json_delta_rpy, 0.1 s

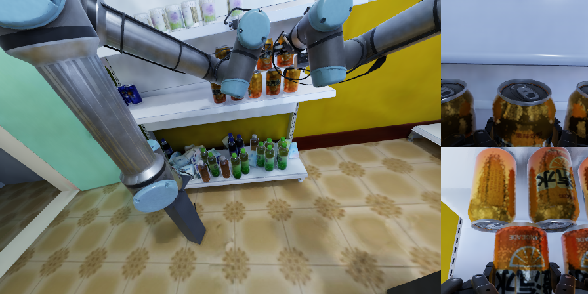R 509 55 885, 89 30 -34, -32 95 0, 67. L 455 216 894, 90 31 -31, 32 -95 0, 67. Camera -261 41 997, 70 37 -61, 34 -92 -17

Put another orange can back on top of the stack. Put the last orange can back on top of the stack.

{"right": {"position": {"x": -0.3, "y": -0.1, "z": -1.2}, "grip": 0.31}, "left": {"position": {"x": -0.2, "y": -0.3, "z": 0.2}, "grip": 0.30}}
